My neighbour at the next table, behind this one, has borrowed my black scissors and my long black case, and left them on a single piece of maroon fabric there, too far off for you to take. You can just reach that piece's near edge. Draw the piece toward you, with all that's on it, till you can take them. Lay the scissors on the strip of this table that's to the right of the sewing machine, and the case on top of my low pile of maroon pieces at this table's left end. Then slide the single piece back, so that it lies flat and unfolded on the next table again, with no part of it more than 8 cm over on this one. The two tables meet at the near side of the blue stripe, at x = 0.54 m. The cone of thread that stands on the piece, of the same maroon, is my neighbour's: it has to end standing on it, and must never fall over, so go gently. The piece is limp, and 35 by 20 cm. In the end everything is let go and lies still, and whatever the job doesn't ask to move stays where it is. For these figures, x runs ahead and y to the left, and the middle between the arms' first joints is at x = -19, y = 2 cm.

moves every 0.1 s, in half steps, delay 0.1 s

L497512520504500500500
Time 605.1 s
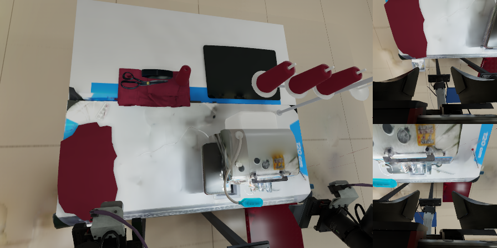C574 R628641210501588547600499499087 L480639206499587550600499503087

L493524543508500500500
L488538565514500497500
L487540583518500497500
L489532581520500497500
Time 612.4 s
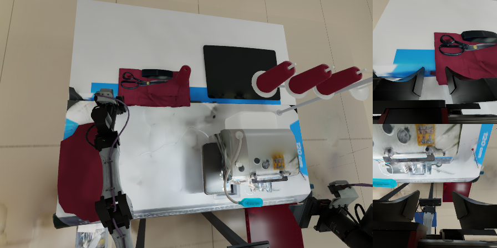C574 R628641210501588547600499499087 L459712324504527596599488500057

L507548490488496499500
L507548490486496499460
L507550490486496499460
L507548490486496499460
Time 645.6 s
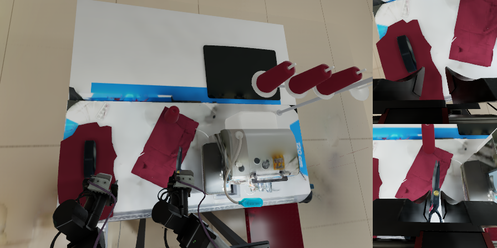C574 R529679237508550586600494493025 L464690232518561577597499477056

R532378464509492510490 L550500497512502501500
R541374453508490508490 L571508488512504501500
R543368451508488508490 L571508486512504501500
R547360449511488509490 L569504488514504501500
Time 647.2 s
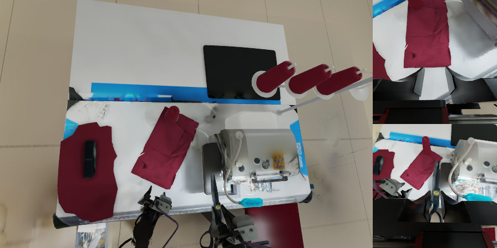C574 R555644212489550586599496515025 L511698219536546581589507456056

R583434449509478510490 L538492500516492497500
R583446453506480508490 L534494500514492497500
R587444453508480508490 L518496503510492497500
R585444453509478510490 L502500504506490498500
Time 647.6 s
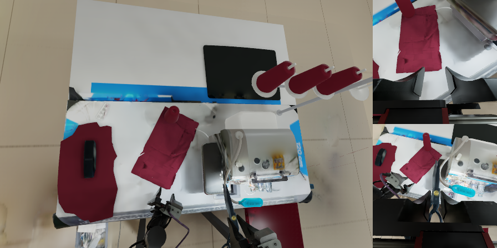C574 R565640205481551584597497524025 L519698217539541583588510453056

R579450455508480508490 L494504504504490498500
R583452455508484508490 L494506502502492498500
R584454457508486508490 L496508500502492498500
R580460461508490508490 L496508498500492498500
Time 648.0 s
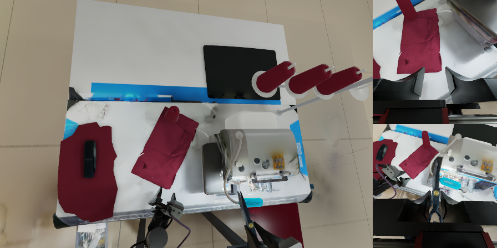C574 R578637201476551583596498529025 L519697218538539584589511455056

R576462469510496507490 L498506498500494498500
R565464476510500507490
R557466483512504507490
R547466485512504507490
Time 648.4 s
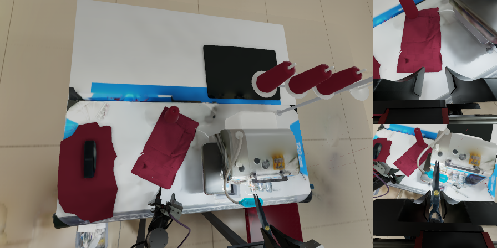C574 R590636198479552583597499525025 L518698218535539585590510458056

R535464484514500507490
R531460486514502507490
R527460486516502507490
R525460488516502507490
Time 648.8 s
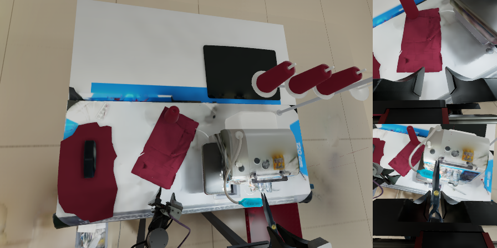C574 R595637198484553583598498521025 L518698218535538585590510458056

R525458488519502509490
R525458488519502509490
R525458486519504509490
R521456487518502507490
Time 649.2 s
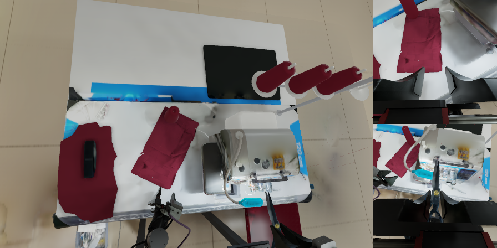C574 R599637199487553584599498517025 L518698218535538585590510458056

R515458487516500507490
R513458487516498507490
R509458487518496507490
R507456488518496507490
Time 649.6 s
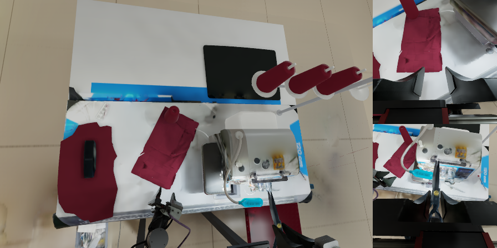C574 R600637199489554583599498515025 L518698218535538585590510458056

R505456488518496507490
R505456488518496507490
R505458490518498507490
R502464494514498507490
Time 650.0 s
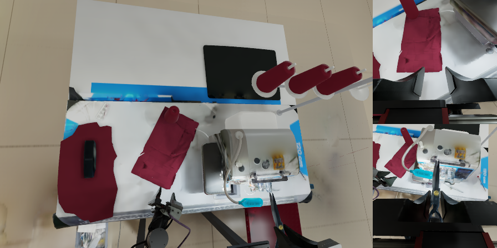C574 R601635197487552585599499516025 L518698218535538585590510458056

R498474502510498505490
R496480506508500504490
R496484506506500504490
R496488506
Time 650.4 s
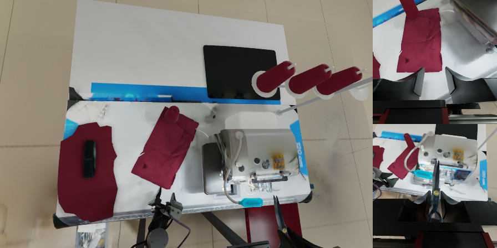C574 R601633197486548587599500516025 L518698218535538585590510458056

R498492504
R498496502
hold
hold
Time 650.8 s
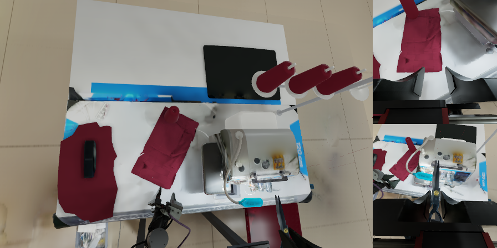C574 R601631197486546588599500516025 L518698218535538585590510458056

hold
R522500503500510500490 L511512509
R544500505500518500490 L521524519
R571500510500528500490 L532536530504500498500
R581502511498532498490 L535528544512496495500
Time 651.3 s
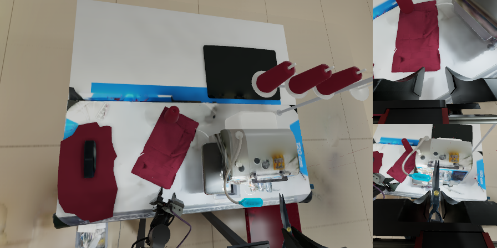C574 R606631198492546588600501509025 L521704217536544582589510456056

R560500506500522498490 L527504546518494493500
R558502507500520498490 L519494547521494491500
R565504510500522500490 L515490545523494489500
R563506510500520500490 L510498537517494491500
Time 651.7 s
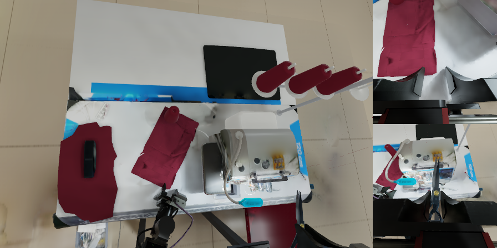C574 R618631199508546588600501491025 L524712220536544582589511456056

R563514512498518500490 L508508526512496493500
R563524514498516500490 L503520514506496498500
R565532516498516500490 L501528510
R563550520494512500490 L496530502
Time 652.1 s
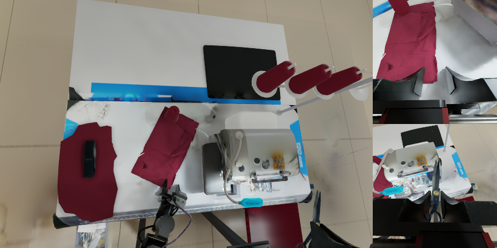C574 R631630199523544587597501474025 L526712224537534586590510457056

R564558524494510500490 L494528496492496502500
R562556524494508500490 L492530492490496505500
R560560526496506500490 L492530492488496507460
R560562526498504500490 L492530492488496507460
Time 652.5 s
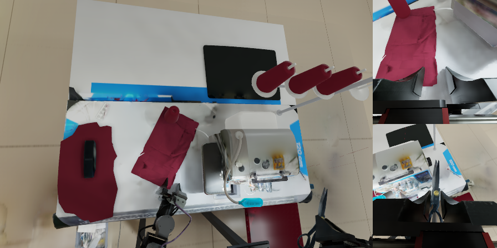C574 R642637201532545583593501464025 L527712225538532587590510457048

R557562523498504500490 L488528493488496507460
R558564527500502500490 L493530490488500505481
R556564531500500500490 L492530492488498505490
R552564531500500500490 L494526492488498505492
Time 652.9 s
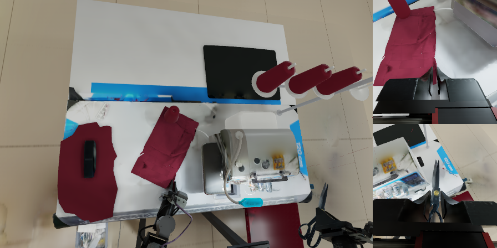C574 R653646204537547580591501458025 L527712225537531587590511458009

R548564537 L494524492490498505492
R547568543 L494524492490498505492
R545566543502494500490 L492524492490498505492
R541568548502490500490 L492524492490498505492
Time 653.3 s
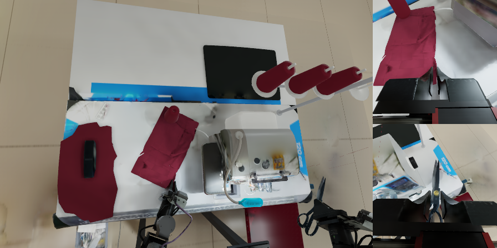C574 R661655209538547580590501457025 L527712225537531587590511458009

R535566554502488498490 L492524492490498505492
R529562554502488498490 L494524492490498505492
R523566557502486498490 L492524492490498505492
R520566561502484500490 L494524492490498505492
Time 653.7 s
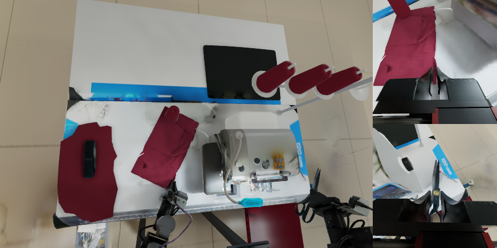C574 R667665217535547581591501459025 L527712225537531587590511458009

R516564559502482500490 L494524492490498505492
R512566563500480500490 L494504496490500505492
R506566566502478500490 L496482500490498505492
R500564566500478500490 L498468502490498505492
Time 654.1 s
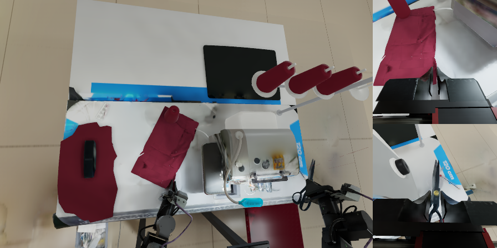C574 R672674226531547583594501465025 L527712225537533587590511458009

R494560570502474500490 L494474508492498502492
R493552577504472498490 L495478518
R495540576506474498490 L496478526
R495534580506474496490 L492478537
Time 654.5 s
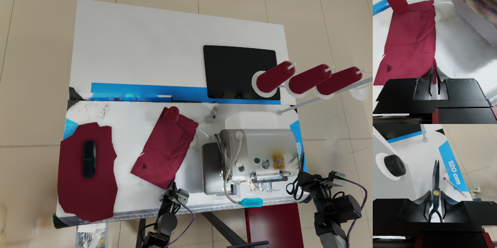C574 R674686235522550584596502473025 L527711225536539585590511457009

R495534582506472498490 L489478547506498498492
R493536579506472498490 L489478551508498498492
R490546575504472500490 L487478557508498498492
R488552575502472500490 L486478561508498498492
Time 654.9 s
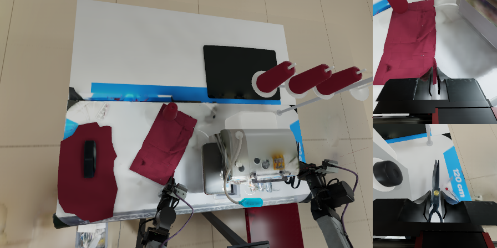C574 R676692247514548587599501483025 L525711230535540585591509459009

R486550571502474500490 L486480561508500500492
R484556569502474500490 L484480565510500499492
R482562565500474502490 L482480567510500501492
R483552551500480502490 L485480557510500501492
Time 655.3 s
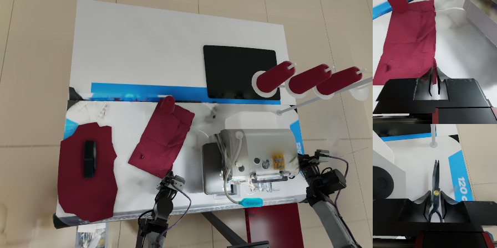C574 R677700258506547588600501492025 L523711238534539586591508460009

R480556539500484502490 L485480557508500502492
R478558533500486502490 L486480561508500502492
R480564533500488502490 L484480561508500500492
R480568531498490502490 L485480551508500502492
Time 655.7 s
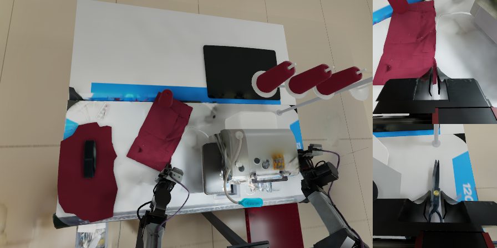C574 R678708264502546589600501497025 L522711246533539586592509461009

R479560523498490502490 L490480533508502502492
R481548519498492502490 L493480522508502502492
R483530513500492502523 L493480520508502502492
R480532503496494504523 L493480520508500502492
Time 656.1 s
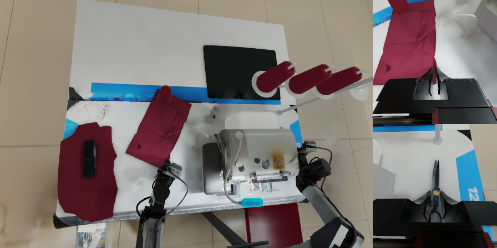C574 R678713268501545589600500499026 L521711249533539586592509461009

R478532499494494504520 L493480518508500500492
R476540493490494507500 L493480518508500500492
R473518490488494509500 L495480516508500500492
R471494488487494509500 L497480514508500500492
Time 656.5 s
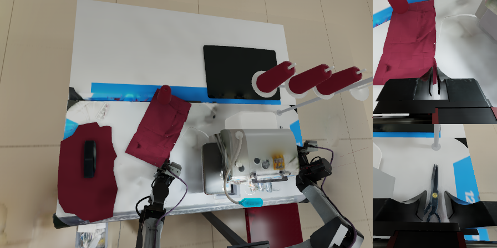C574 R679711270502542591600498499047 L520711249533539586592509461009

R473470478487494509511 L501482512508500500492
R470454468487494509511 L501482510508500500492
R472446464488494509506 L501482510508500500492
R474462463487494509500 L501482510508500498492
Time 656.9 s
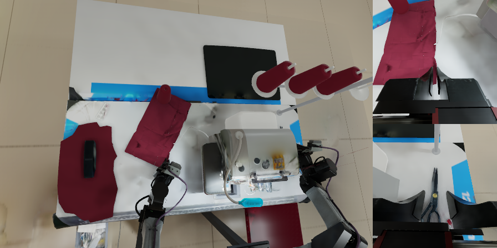C574 R678703269502541591600497499057 L520711250533539586591510461009

R474496463483494511500 L503482510508500498492
R474514462481494513512 L502484508506500498492
R478516459483496513512 L502484508506500498492
R480508459485496511507 L502486506506500498492
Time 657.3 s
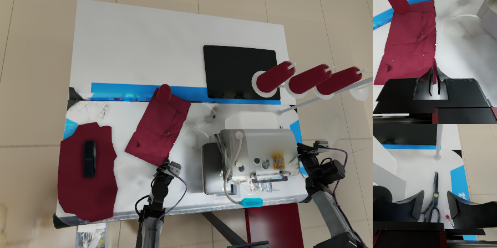C574 R677697268500541591600497501065 L519711250533539586591510461009

R484502459487496509500 L502488506
R484508459487498509500 L502490504
R481516457485498511500 L502492502
R479520457483496511500 L502496500
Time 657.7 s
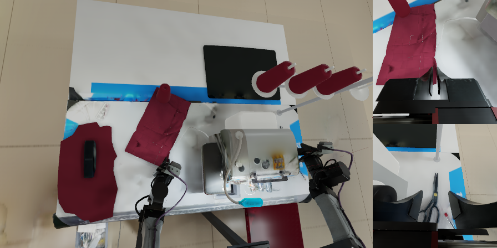C574 R677692267501540592600496501069 L519710251533537587592510461009

R477526455483496513500
R478532459483496513500
R478536461483496513500
R478540463483498513500
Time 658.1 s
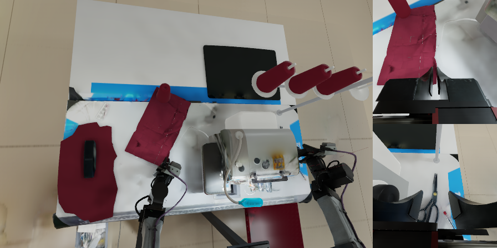C574 R678690266501540592600496501069 L519709251533536587592511461009

R478540463483498511500
R478540465483498511500
R478538465483498511500
R480534469485498511500
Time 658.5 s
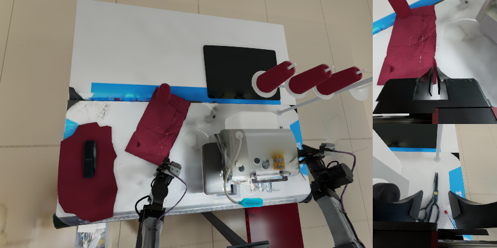C574 R677691265500541591600498501069 L519709251533536587592511461009

R487526477488498509500
R491518487492498506500
R494510494
R496504498
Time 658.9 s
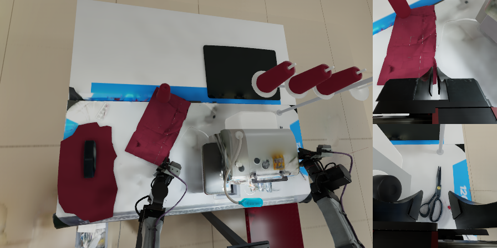C574 R675695261498546589600502502069 L519709251533536587592511461009

hold
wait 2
L499500510
L495500520
L491500543
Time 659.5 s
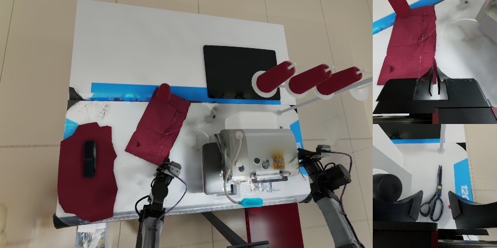C574 R675695261497547588600502502069 L520709251533536587592510461009

L486504563500498500492
L480518575
L478530575490498503492
L477534578488498503492
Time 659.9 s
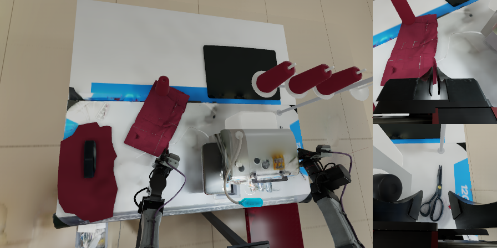C574 R675695261497547588600502502069 L518705263532530590593511464009

L477536578488498503492
L476540576488500505492
L476546574486500505492
L476548572484500505492
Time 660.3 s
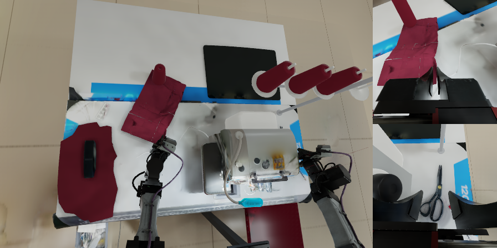C574 R675695261497547588600502502069 L515704278530528591593511466009

L476548572484500505492
L474550572484500505492
L474552572484500505492
L474556572484500505492
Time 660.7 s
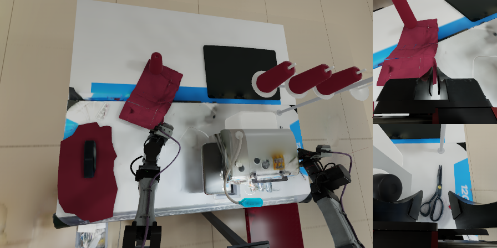C574 R675695261497547588600502502069 L512703292529526592594510467009

L474558570482500505492
L474558570482500505492
L472560570482498505492
L472562568482498505492
